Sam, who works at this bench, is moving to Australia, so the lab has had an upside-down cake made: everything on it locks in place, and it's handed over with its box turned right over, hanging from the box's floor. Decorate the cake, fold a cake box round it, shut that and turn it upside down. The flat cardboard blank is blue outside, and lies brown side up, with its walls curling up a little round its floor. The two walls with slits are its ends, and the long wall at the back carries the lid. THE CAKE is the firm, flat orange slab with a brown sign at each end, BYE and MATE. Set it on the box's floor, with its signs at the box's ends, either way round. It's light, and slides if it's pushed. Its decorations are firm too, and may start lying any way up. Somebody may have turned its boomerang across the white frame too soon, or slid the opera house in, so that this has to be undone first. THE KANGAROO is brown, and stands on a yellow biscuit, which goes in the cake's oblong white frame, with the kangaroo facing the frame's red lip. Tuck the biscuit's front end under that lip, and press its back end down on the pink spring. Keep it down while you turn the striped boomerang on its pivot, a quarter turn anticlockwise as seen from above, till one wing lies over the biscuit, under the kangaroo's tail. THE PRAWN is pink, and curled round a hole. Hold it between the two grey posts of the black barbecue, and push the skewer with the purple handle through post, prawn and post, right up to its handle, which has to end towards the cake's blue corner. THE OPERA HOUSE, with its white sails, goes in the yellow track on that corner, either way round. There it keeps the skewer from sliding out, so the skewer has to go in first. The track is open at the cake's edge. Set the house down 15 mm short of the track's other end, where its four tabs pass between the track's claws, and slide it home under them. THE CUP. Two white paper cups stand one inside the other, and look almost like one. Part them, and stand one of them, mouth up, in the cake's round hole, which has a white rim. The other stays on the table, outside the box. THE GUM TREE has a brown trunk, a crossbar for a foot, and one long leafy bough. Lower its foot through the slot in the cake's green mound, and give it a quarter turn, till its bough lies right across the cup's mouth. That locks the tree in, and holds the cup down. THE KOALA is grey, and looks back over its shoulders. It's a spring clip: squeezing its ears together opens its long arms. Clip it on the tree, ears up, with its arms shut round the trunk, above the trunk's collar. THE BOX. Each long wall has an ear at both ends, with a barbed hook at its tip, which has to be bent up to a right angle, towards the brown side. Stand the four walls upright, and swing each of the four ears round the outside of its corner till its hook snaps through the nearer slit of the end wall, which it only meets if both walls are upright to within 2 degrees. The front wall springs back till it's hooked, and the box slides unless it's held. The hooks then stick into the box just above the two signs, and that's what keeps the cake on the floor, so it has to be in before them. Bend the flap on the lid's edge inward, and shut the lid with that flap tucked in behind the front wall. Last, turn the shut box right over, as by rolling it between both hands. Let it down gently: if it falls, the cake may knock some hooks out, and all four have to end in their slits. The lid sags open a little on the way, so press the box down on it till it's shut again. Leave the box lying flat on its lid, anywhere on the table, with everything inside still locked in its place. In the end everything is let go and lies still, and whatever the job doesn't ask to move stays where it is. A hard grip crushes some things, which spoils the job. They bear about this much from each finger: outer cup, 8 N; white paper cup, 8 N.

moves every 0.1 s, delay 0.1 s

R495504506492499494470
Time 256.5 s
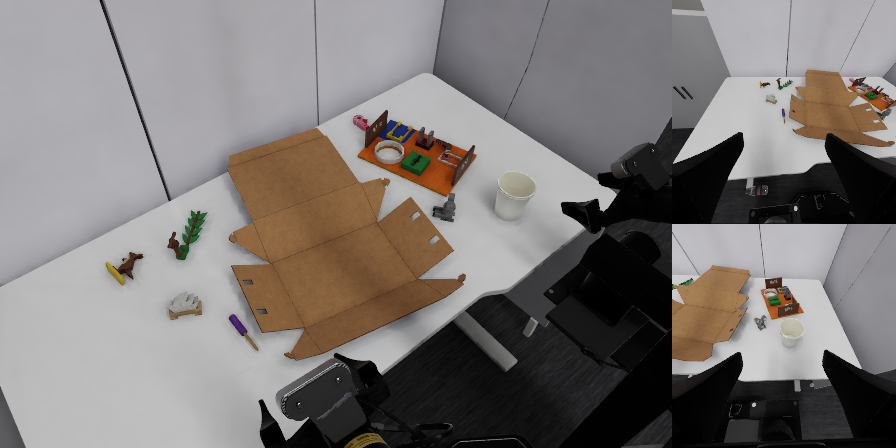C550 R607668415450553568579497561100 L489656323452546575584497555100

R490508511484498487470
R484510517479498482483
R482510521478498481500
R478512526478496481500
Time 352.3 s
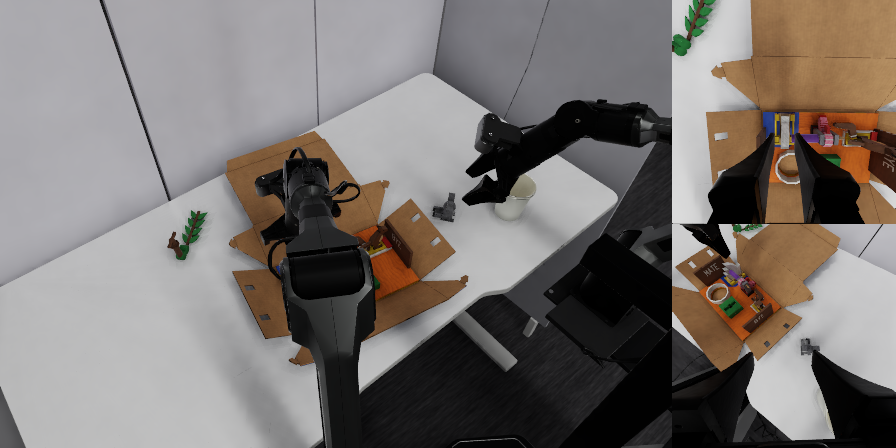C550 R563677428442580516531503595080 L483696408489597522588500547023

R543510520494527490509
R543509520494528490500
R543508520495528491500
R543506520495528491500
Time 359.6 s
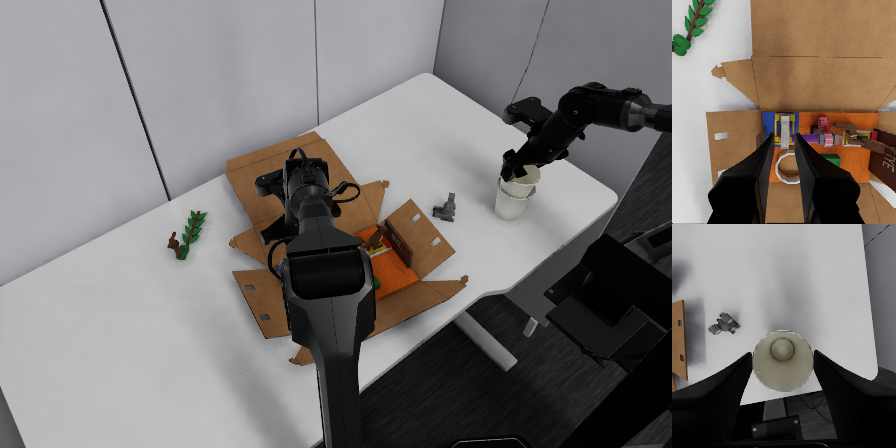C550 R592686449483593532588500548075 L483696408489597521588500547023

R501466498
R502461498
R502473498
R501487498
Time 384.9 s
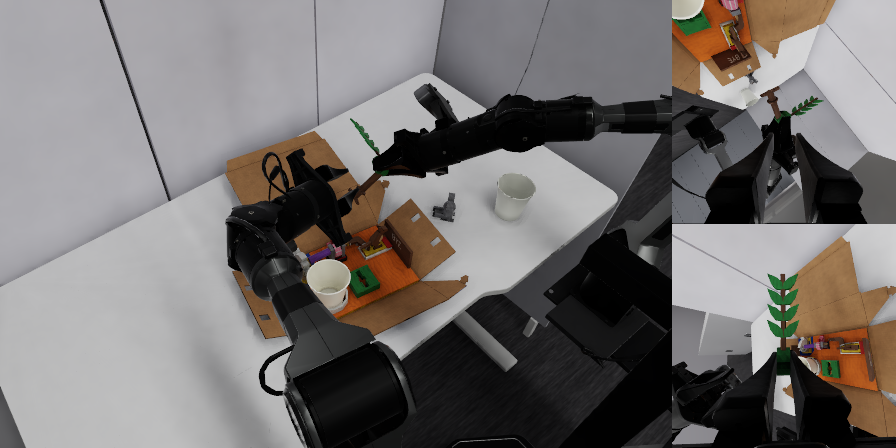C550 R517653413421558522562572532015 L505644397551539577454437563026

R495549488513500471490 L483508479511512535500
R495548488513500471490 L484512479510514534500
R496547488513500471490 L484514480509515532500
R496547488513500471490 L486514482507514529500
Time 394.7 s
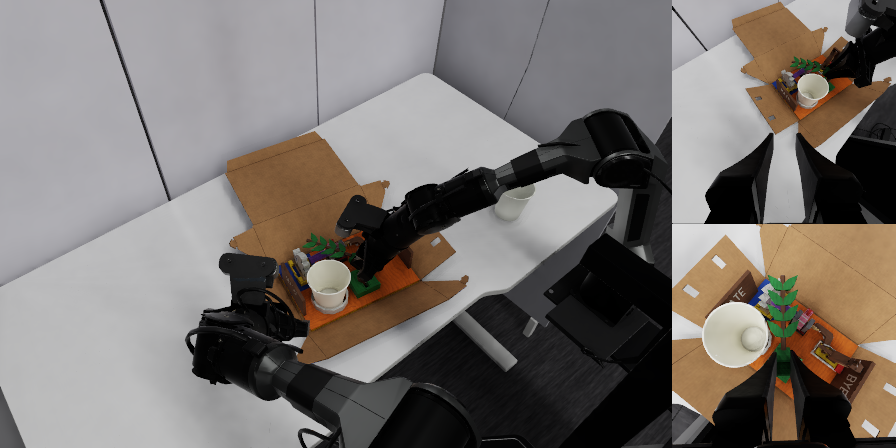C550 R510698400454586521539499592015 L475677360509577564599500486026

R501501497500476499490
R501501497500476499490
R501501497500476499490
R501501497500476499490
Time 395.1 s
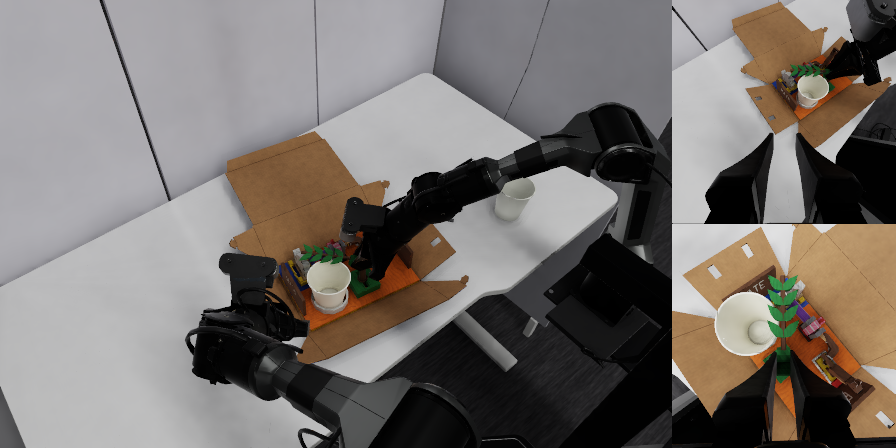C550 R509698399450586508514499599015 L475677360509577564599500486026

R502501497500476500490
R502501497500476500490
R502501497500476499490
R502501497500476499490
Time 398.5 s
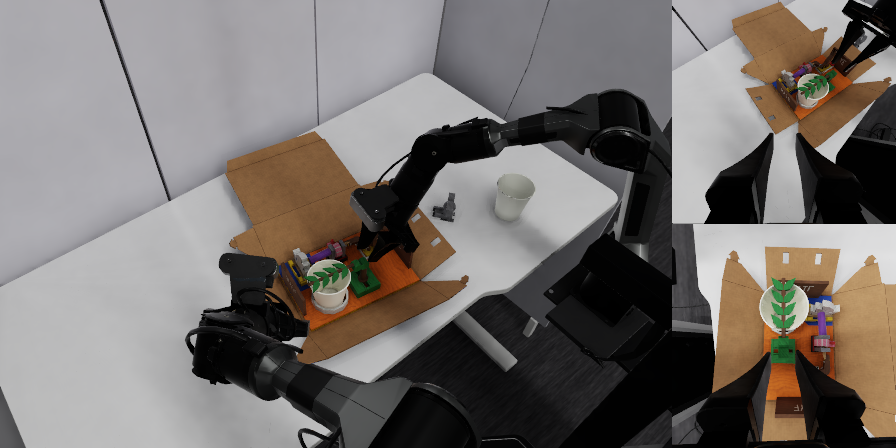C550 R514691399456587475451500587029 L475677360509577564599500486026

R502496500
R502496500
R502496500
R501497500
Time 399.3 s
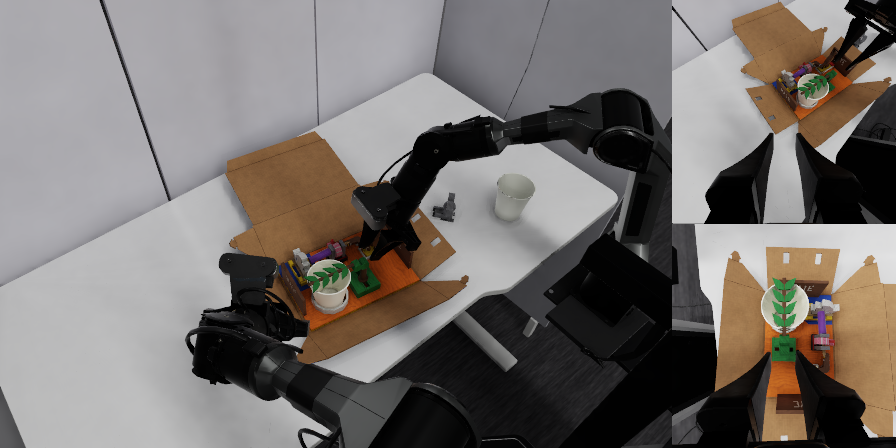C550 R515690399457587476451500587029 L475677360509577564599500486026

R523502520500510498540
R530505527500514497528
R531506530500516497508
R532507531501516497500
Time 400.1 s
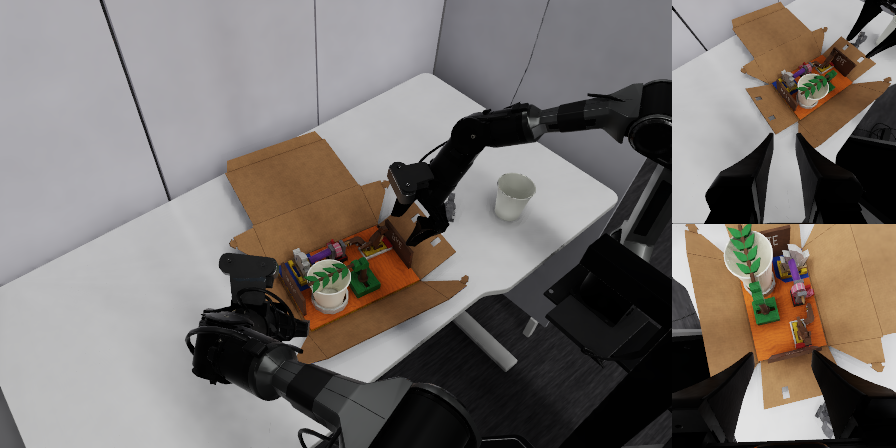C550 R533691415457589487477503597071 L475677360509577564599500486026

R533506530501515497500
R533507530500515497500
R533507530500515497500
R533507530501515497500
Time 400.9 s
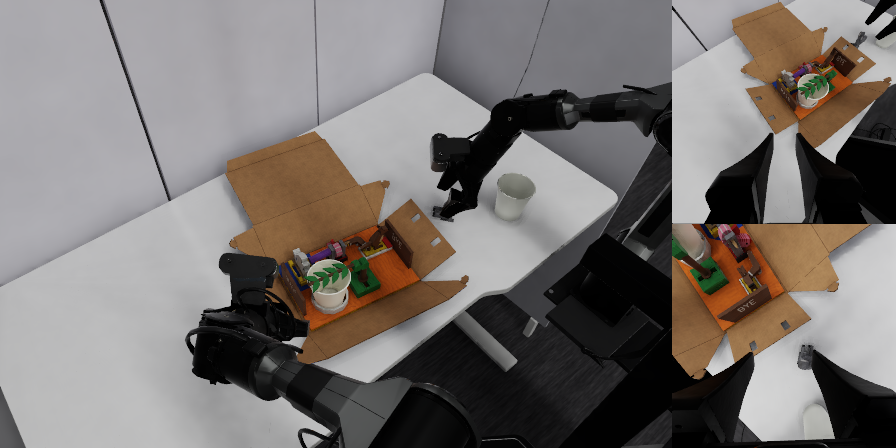C550 R554693435461592502511502599071 L475677360509577564599500486026

R517505514500507499500
R517505512500507498500
R515505510500506498500
R512505508500505498500
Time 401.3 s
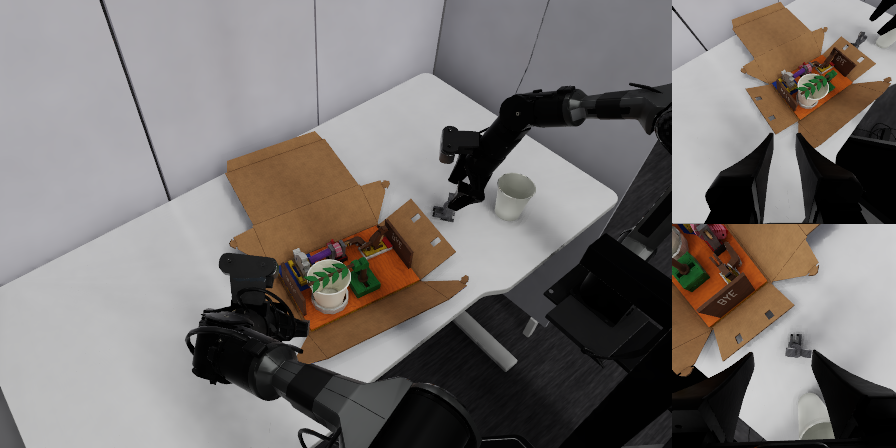C550 R559693439463593505519502598071 L475677360509577564599500486026

R510505507500504499500
R509505506500503499500
R509504505500503499500
R508504505500503499500
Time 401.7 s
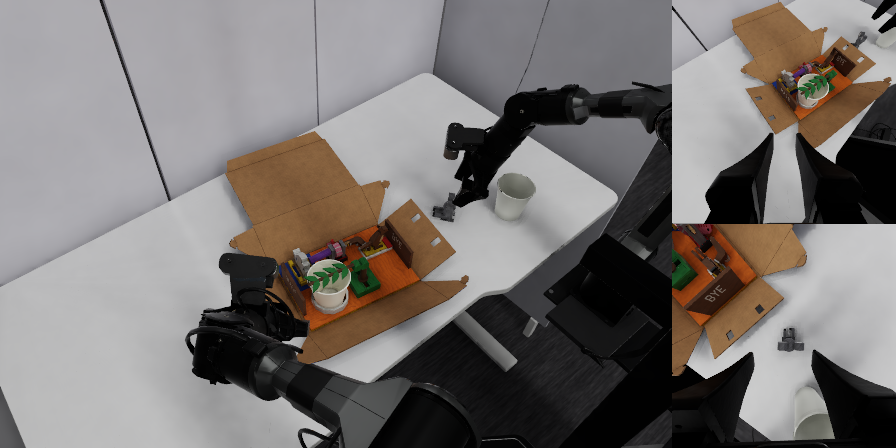C550 R562694441464593507523502597071 L475677360509577564599500486026

R508504505
R506504503
R504504501
R502504499
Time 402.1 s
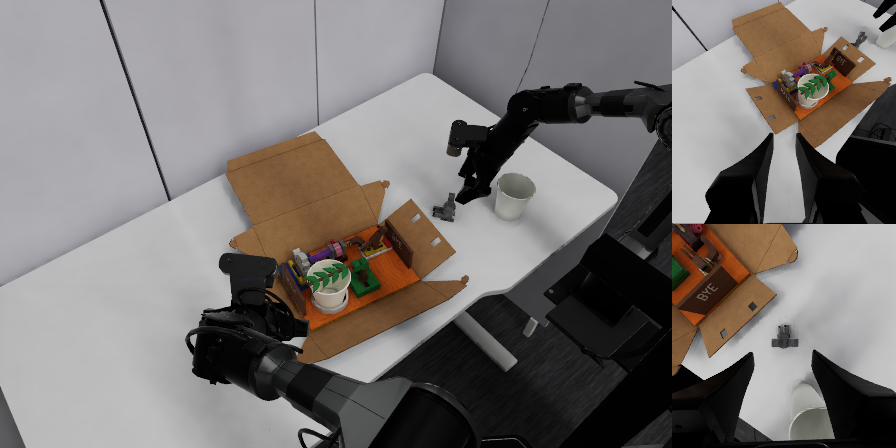C550 R563694443464593508525502597071 L475677360509577564599500486026

R502504499
R501503499
R500502500
hold
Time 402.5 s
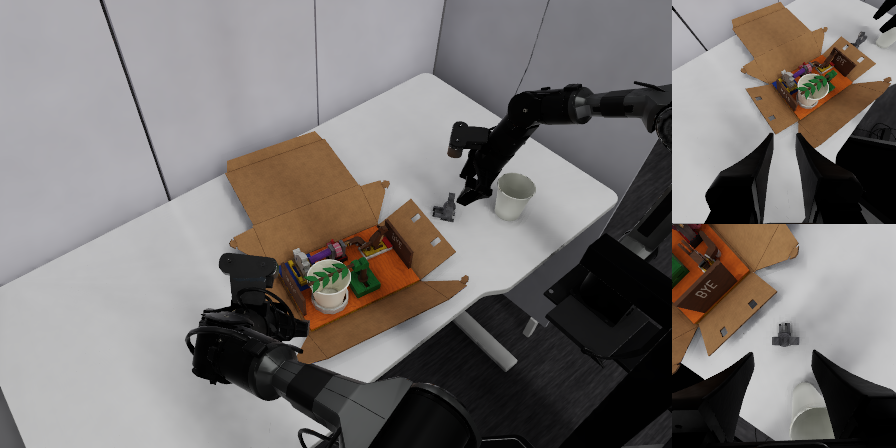C550 R564695442465593507525502597071 L475677360509577564599500486026

hold
hold
hold
hold
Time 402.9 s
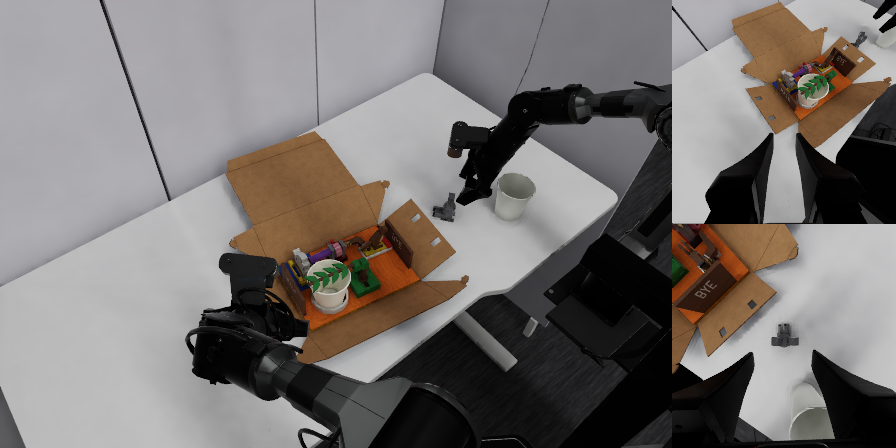C550 R564694443464593508525502597071 L475677360509577564599500486026

R496510501500502499500
R493517503
R493519503
R493518502
R493516501500501500500
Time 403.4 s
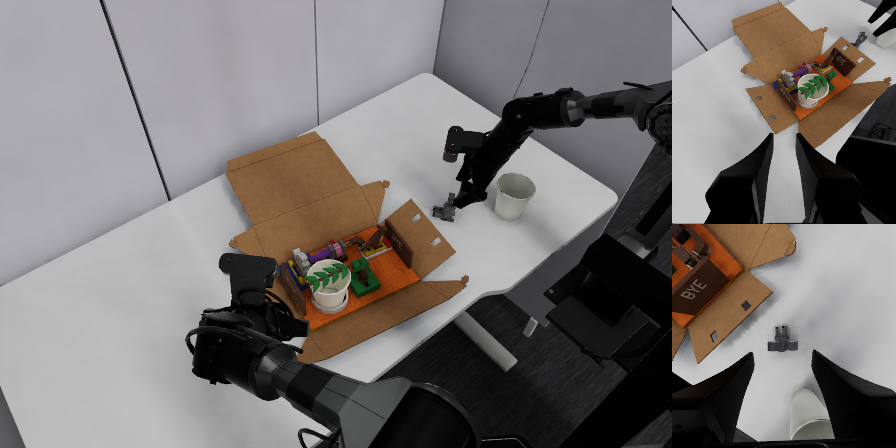C550 R562699444465593509526500596071 L475677360509577564599500486026

R493514500
R494510499
R495509499
R495509499
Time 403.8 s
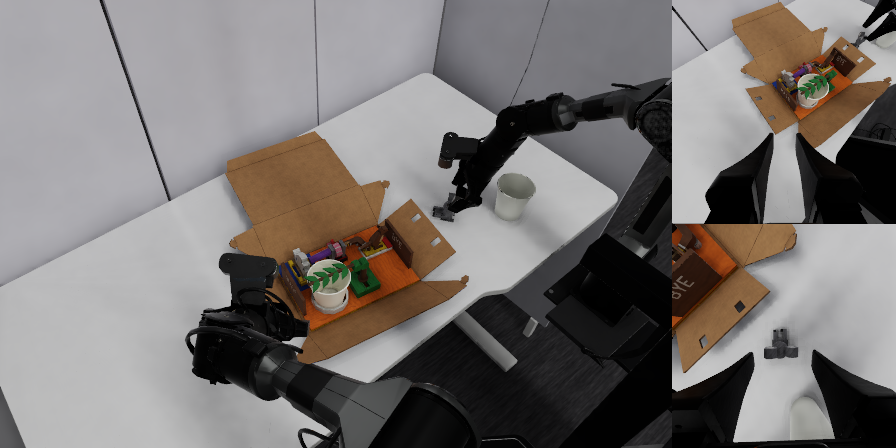C550 R561702445465593510526499597071 L475677360509577564599500486026

R495510498
R495510498
R495509498
R496507498
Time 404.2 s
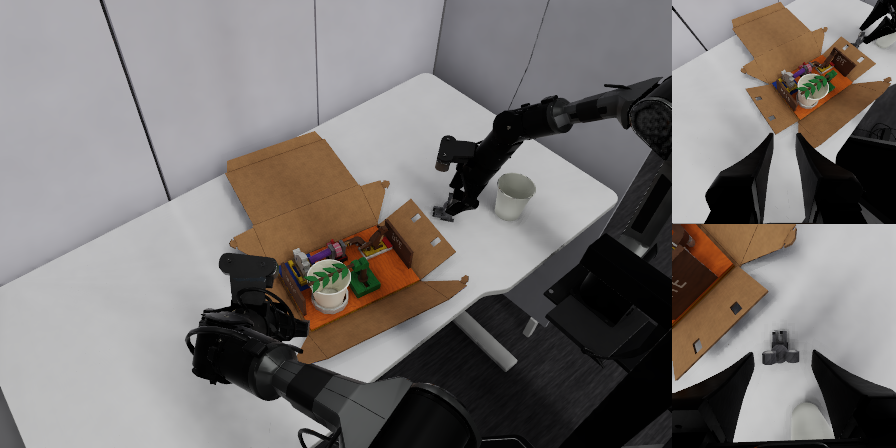C550 R560705445465593510527499596071 L475677360509577564599500486026

R497504498
R498503497
R498502497
R498502497
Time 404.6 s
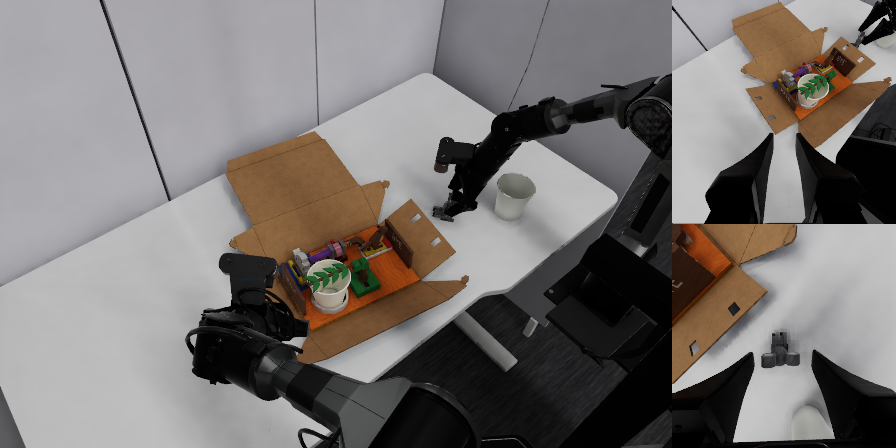C550 R560706445465593510527500596071 L475677360509577564599500486026

R498502497
R498502498
R499501499
hold
hold
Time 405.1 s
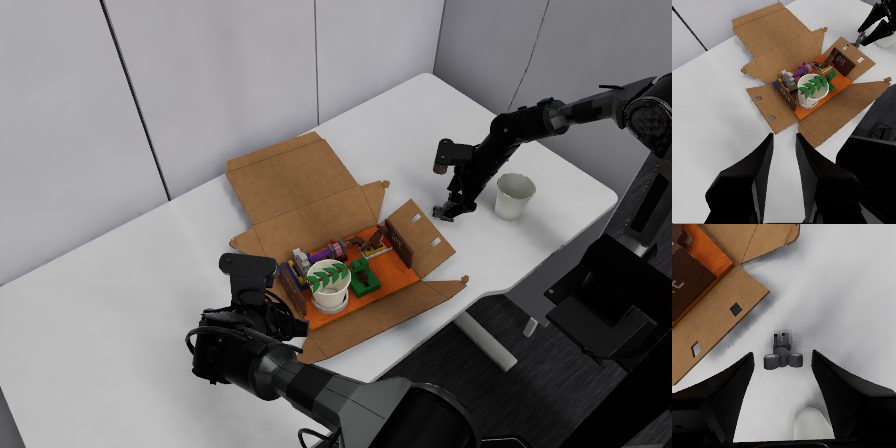C550 R560706445465593509527501596071 L475677360509577564599500486026

hold
R500500500500501500460
R500500500500501500460
R500500500500501500460
R501502498499500499460
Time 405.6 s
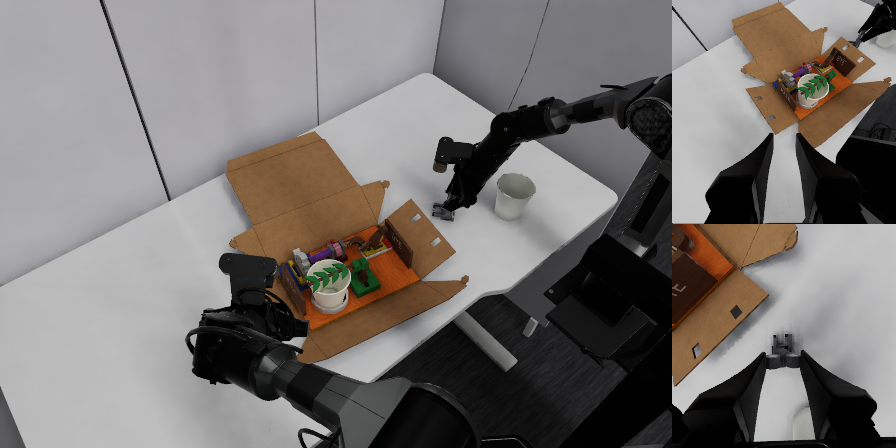C550 R559705445464593510527500596040 L475677360509577564599500486026

R502503498499500499462
R502503498499500499462
R502503498499500499462
R502503498
R502503498
R501502498
R501502498
R501502498
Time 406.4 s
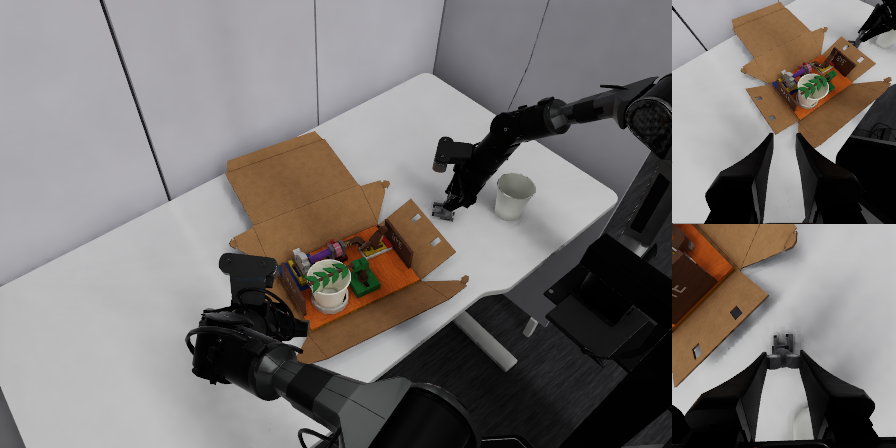C550 R559705445464593510528500596039 L475677360509577564599500486026

R501502498
R501502498
R501502498
R499486496500498499490
R497470494500497499490
R487457486500492500490
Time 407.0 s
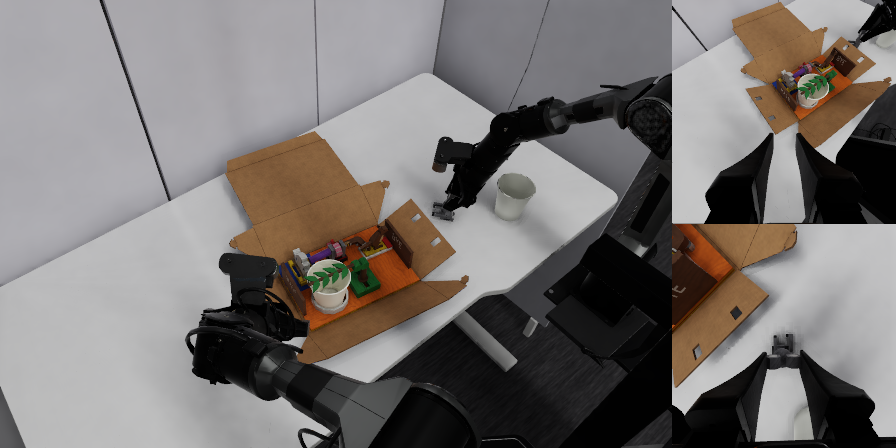C550 R559705444466593509527501596039 L475677360509577564599500486026

R477445482502488502490
R464447473504481503490
R457452465504477503490
R455463461504475503490
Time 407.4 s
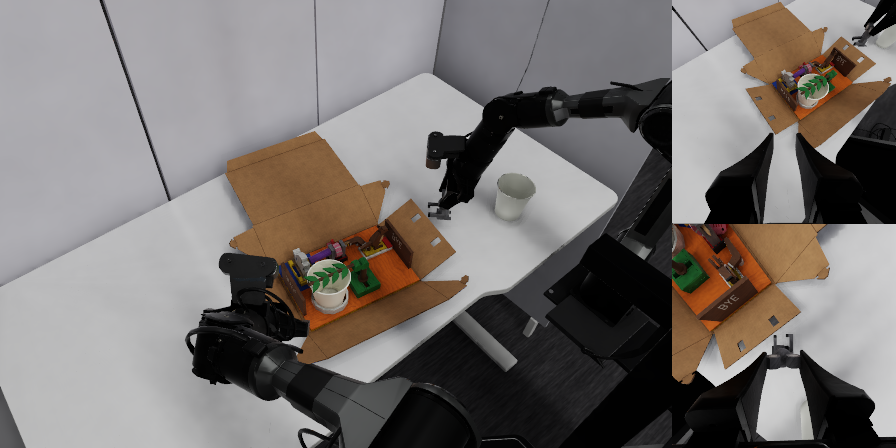C550 R552694435467594501512503599039 L475677360509577564599500486026

R455472460503475503490
R453481459503474503490
R451486457502472503490
R451489456502472503490
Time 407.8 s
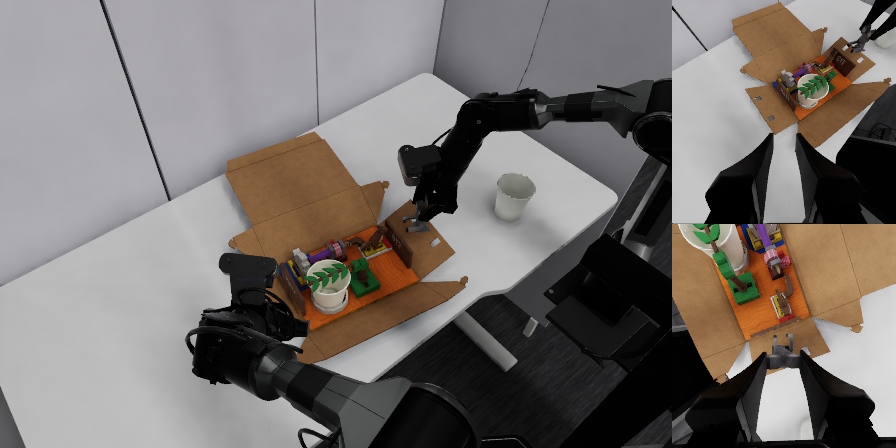C550 R538689421468594493484502599039 L475677360509577564599500486026

R451491456502473504490
R462497467501480504490
R473501479501487504490
R483506490501493504490
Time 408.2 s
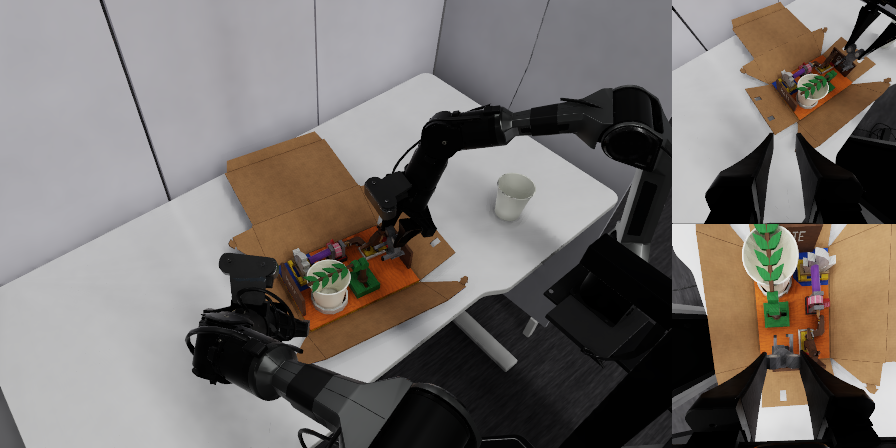C550 R525691407472595485457501590039 L475677360509577564599500486026

R486508496501497505490
R486510500501499506490
R488513500501500505490
R490506501501500505490
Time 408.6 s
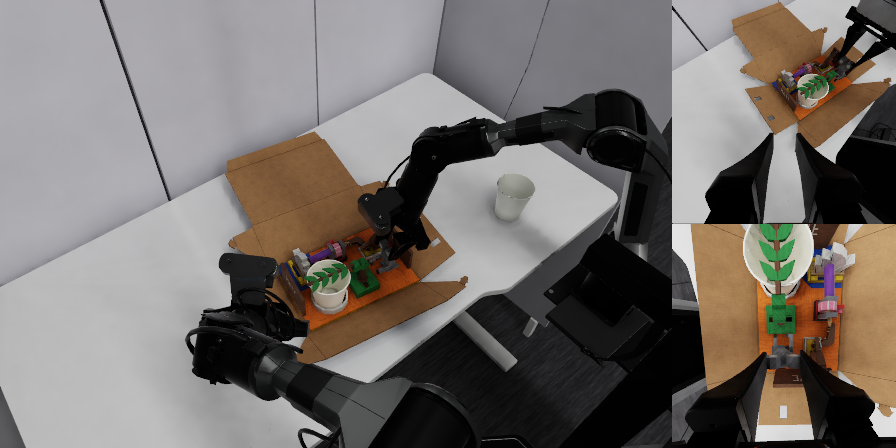C550 R523699405473595484454502589039 L475677360509577564599500486026

R491497501501500505490
R491491501501499506490
R491491501500500505490
R491491501500500505490
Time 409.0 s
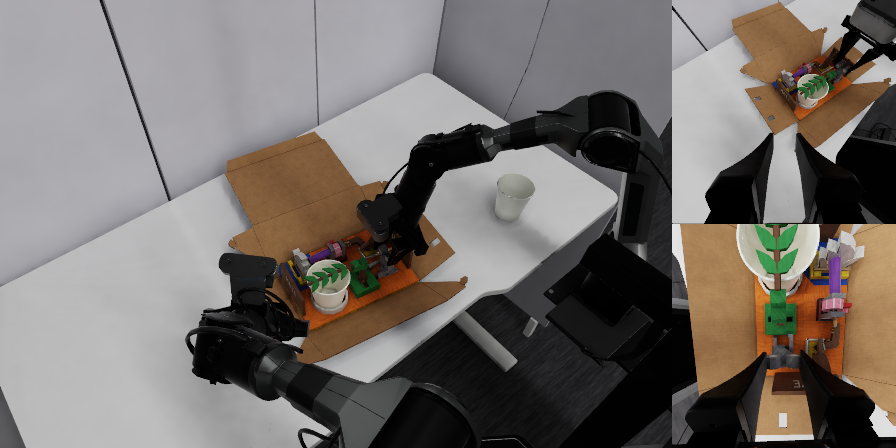C550 R523700405473595484454502589039 L475677360509577564599500486026

R491491501500500505490
R491491501500500505490
R492491501501500505490
R493492502501501504490
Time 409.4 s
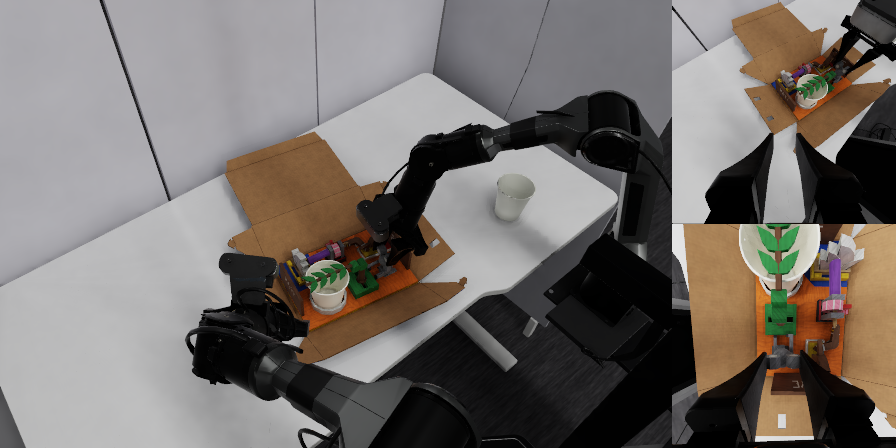C550 R523700405472595484453501588039 L475677360509577564599500486026

R495493502501501503490
R496493502
R497494502
R497494501
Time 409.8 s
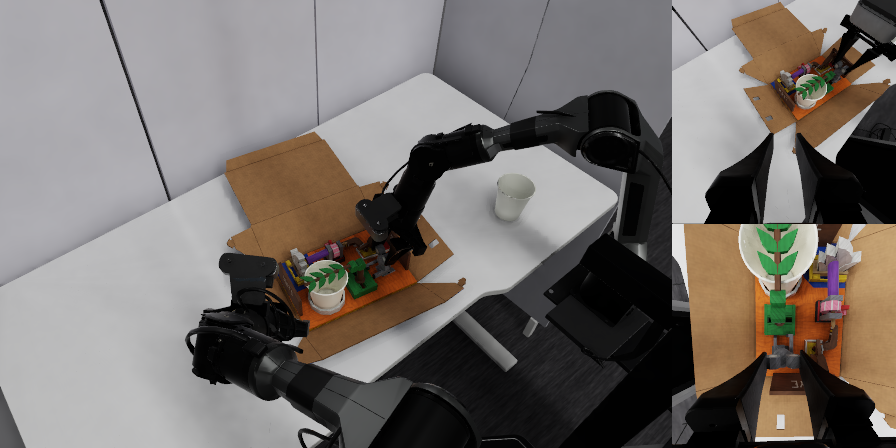C550 R522700405470594484453500588039 L475677360509577564599500486026

R499496501
R502499499
R503501499
R503501499
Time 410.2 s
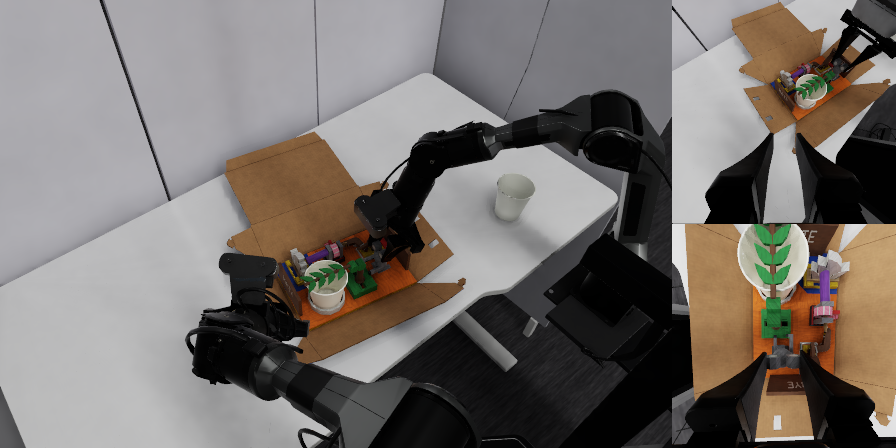C550 R520698406468594485454498589039 L475677360509577564599500486026

R503501499
R503501499
R502501499
hold
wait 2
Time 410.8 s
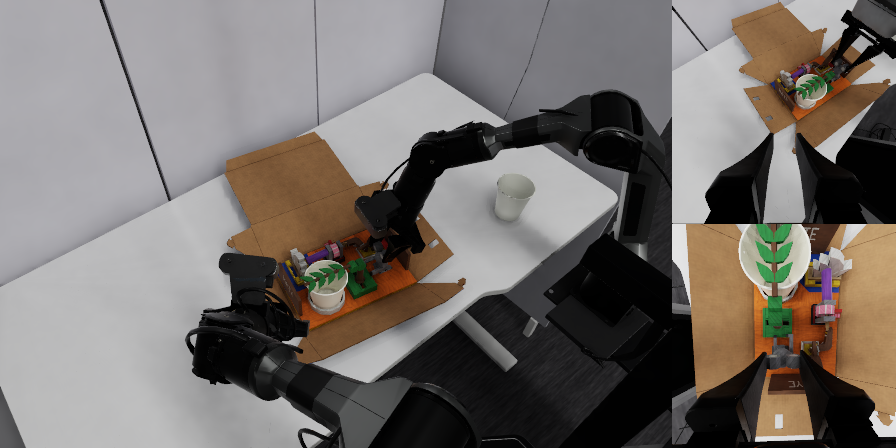C550 R521698405469594485454499589039 L475677360509577564599500486026

hold
R499501499498500499490
R497501497495500499490
R496501496493501498490
R496504495491501497490
R496505496494501497490
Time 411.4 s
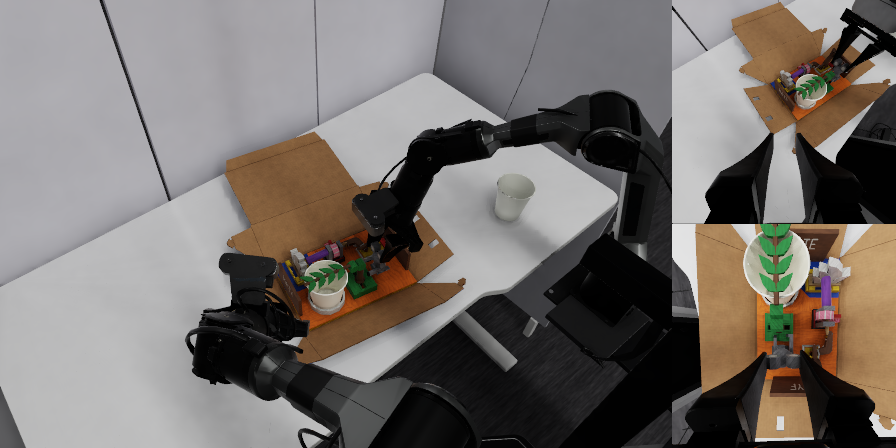C550 R519697404469593481454503589039 L475677360509577564599500486026

R496505497496501498490
R495505498
R495505497
R494505496
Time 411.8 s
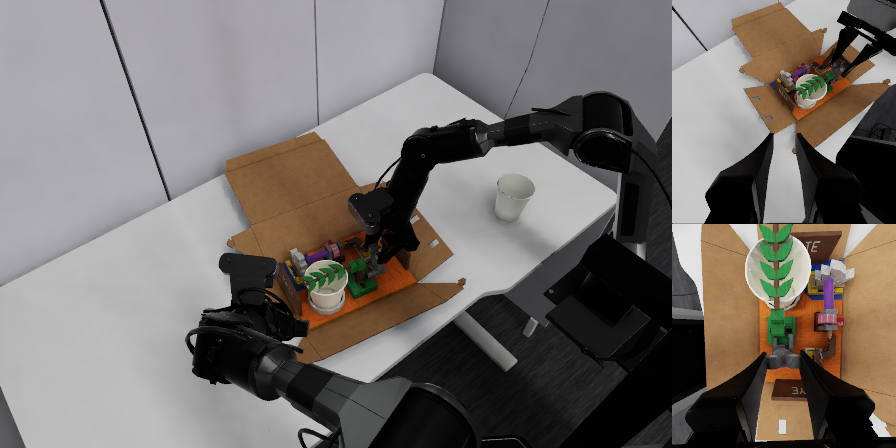C550 R518697404470593478454506589039 L475677360509577564599500486026

R494505496
R494505496
R494505496
R494506496
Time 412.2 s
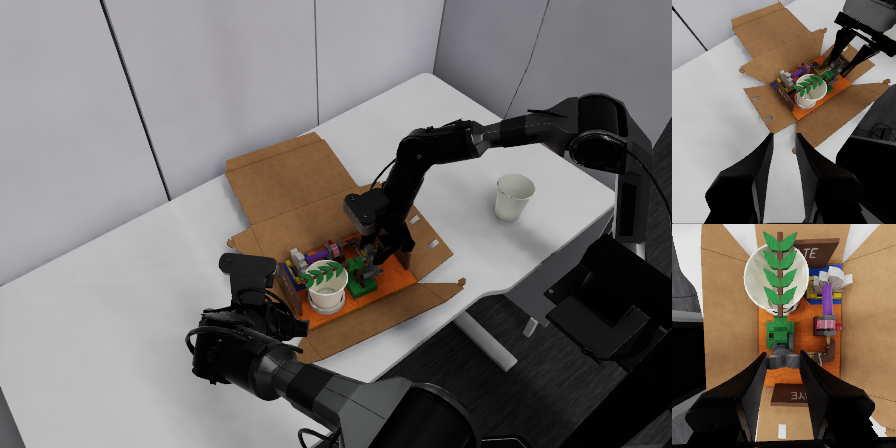C550 R516697403470593478455506589039 L475677360509577564599500486026

R494506496
R496506497
R499506499
R500505500
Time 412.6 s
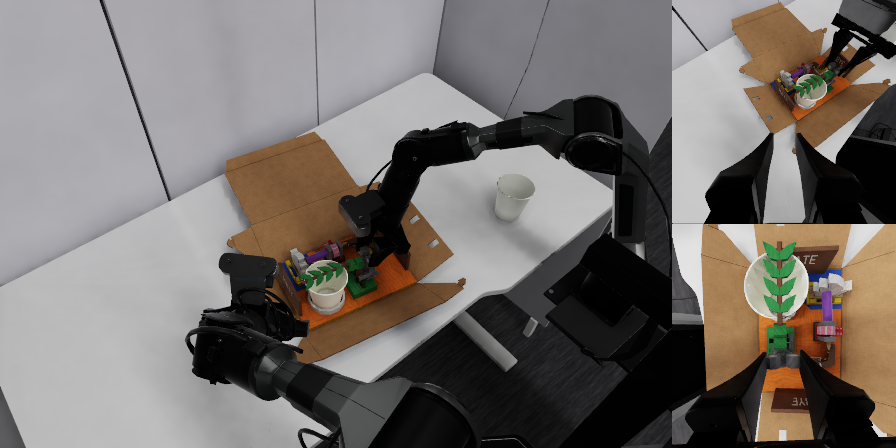C550 R514697402469593478455507589039 L475677360509577564599500486026

R500506500
R500506500
R500505500
R500503500
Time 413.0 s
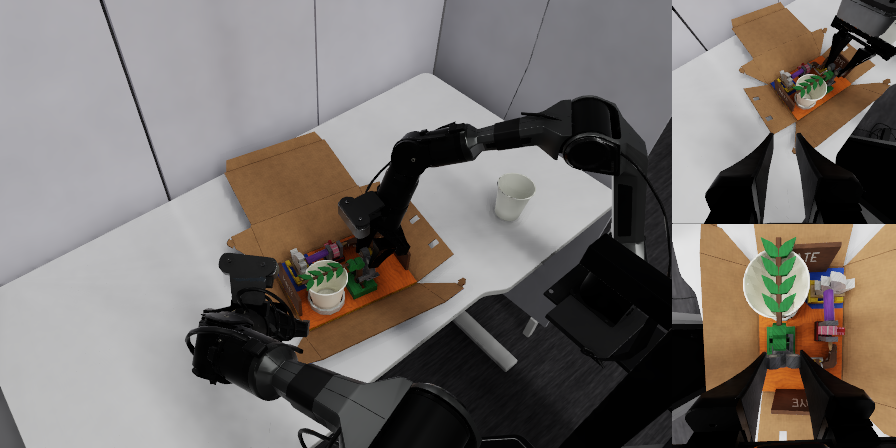C550 R514698402470593477455508589039 L475677360509577564599500486026

hold
hold
R500501500500500500514
hold
R501501499500500500496
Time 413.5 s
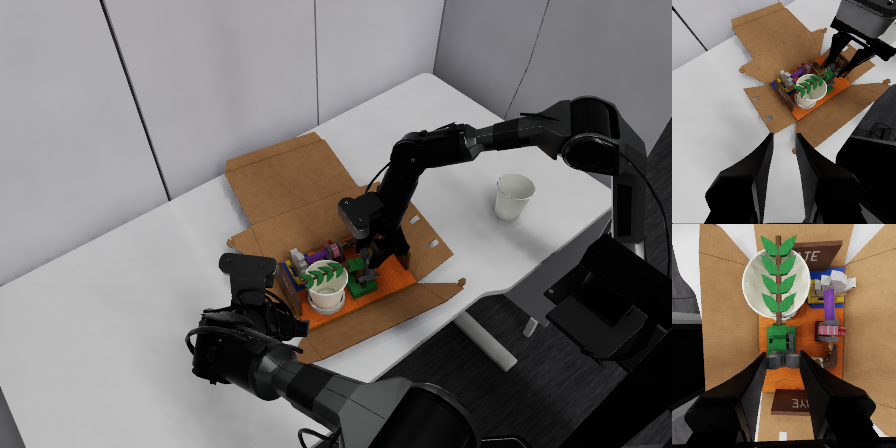C550 R514698402471593477455508589046 L475677360509577564599500486026

R501500499500500500487
R501499500500500500493
R502502498
R502502498
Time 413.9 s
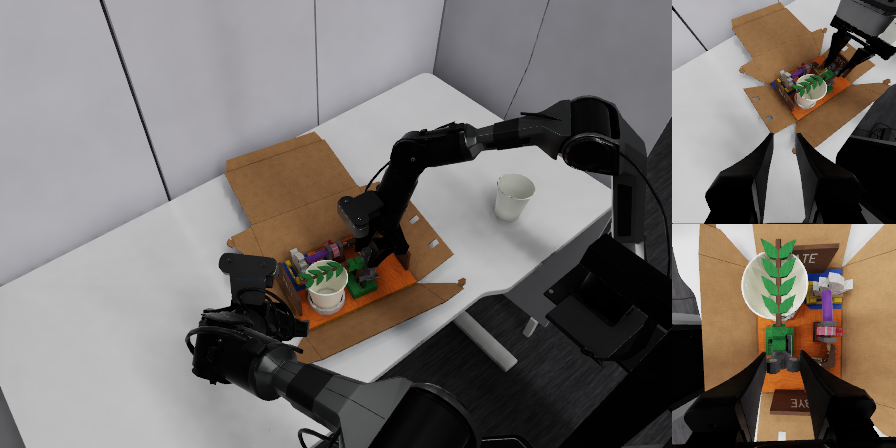C550 R514698402470593477455507589040 L475677360509577564599500486026

R502502499
R502502499500500499504
R501502499
R501502499
hold
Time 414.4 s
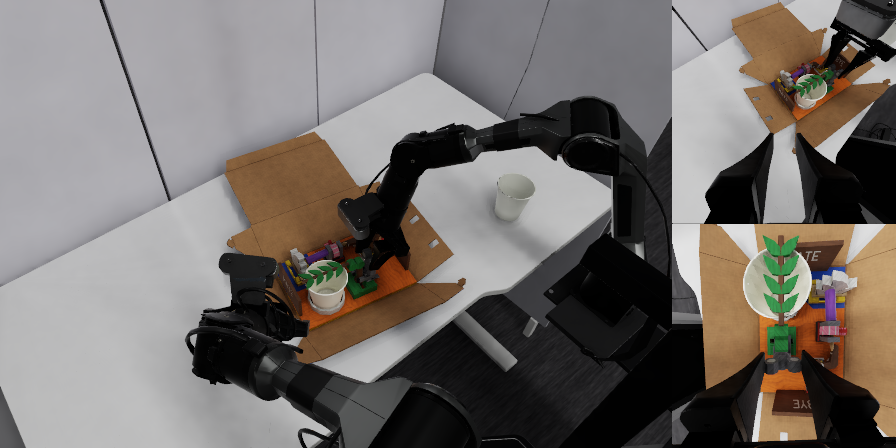C550 R514698401471593477455508589044 L475677360509577564599500486026

hold
hold
R500499502500500500506
R500499501500500500506
hold
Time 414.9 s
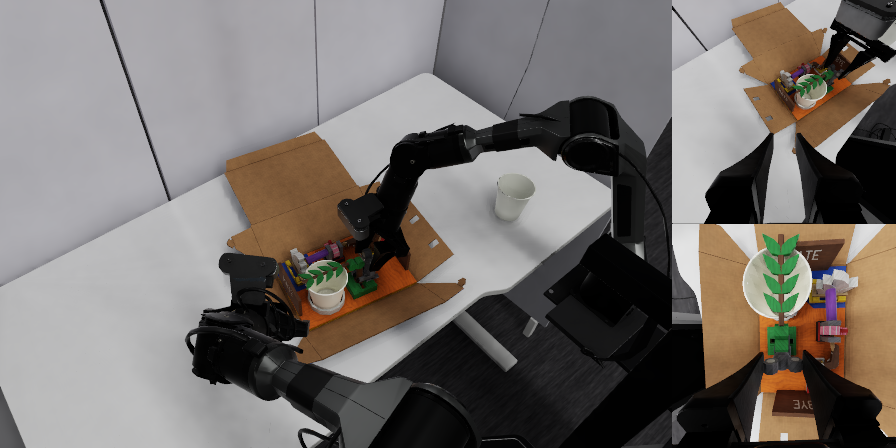C550 R514699401471593477455508589048 L475677360509577564599500486026

R499498501
R499498501
R499498501
R499498501500499501506
R499498500500499501506
R499498500
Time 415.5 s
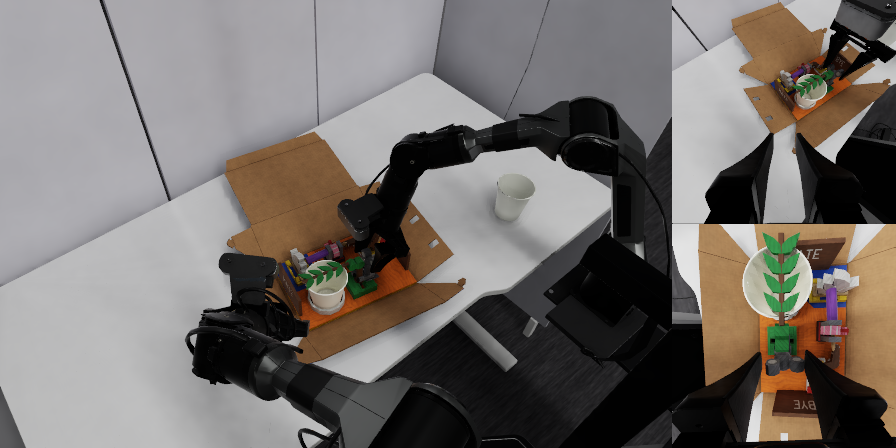C550 R515699401471593477455508589053 L475677360509577564599500486026

hold
hold
hold
R499499500500500501509
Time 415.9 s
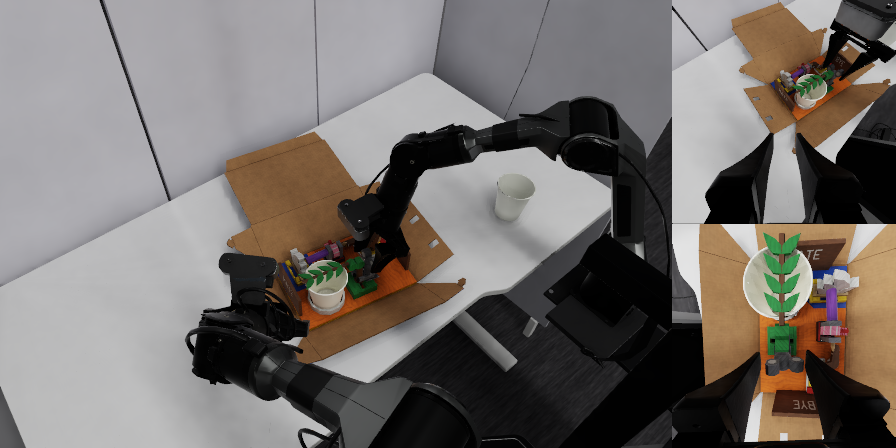C550 R514699401471593477455508589055 L475677360509577564599500486026

R499499500500501500509
R499499500500501500505
hold
hold
